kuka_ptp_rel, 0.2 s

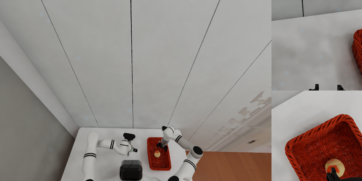R joints 49 70 52 81 82 -84 -116, 322 -266 128, -6 4 -100, -46 -89 0, 61. L joints -80 -91 150 99 117 67 -268, 305 -3 142, 18 -14 -97, -28 -96 9, 45. Camera -59 -17 1320, 69 -1 -73, -1 -100 1

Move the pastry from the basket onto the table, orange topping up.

R: PTP_REL {A1 -0.25, A2 0.50, A3 -0.28, A4 4.46, A5 -1.81, A6 0.14, A7 8.86}
R: GRIP(62.0)
L: PTP_REL {A1 3.85, A2 4.56, A3 0.09, A4 2.20, A5 -0.72, A6 -2.42, A7 5.92}
L: GRIP(45.0)
